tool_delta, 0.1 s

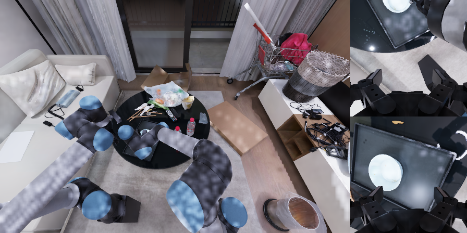R -257 841 441, -1 95 30, 0 30 -95, 85. L -374 691 390, -1 100 -4, 70 -2 -71, 85. Camera 1000, -1 78 62, 100 1 0

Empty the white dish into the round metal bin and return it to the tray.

done
